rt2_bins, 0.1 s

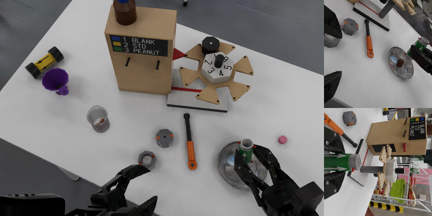R 459 -86 99, 62 74 -26, 77 -64 1, 32. L 293 88 60, 72 -34 -61, -66 -59 -46, 64. Camera 158 -4 826, 39 19 -90, 43 -90 0

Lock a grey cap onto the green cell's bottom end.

0 128 128 128 128 128 128 201 127 128 127 106 140 147 79
